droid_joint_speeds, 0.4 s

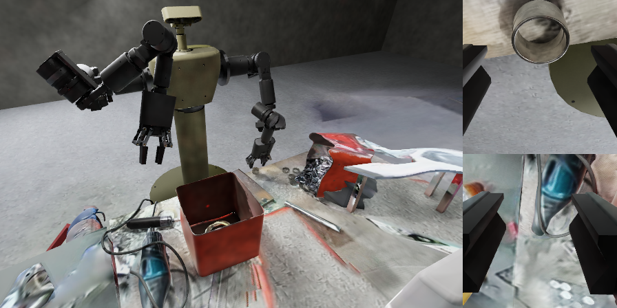R joints 9 84 32 -77 61 136 -136, 450 -280 387, 27 -36 -89, -11 91 -40, 37. L joints -115 -92 140 -105 -42 133 -61, 264 248 57, -35 7 -93, -20 -98 0, 54. Camera 1097 -350 821, -73 39 -56, 47 88 0

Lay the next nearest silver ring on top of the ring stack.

[0.00, 0.00, 0.00, 0.00, 0.00, 0.00, 0.00, 0.50, -0.13, 0.24, 0.09, 0.01, -0.14, -0.21, -0.10, 0.28]
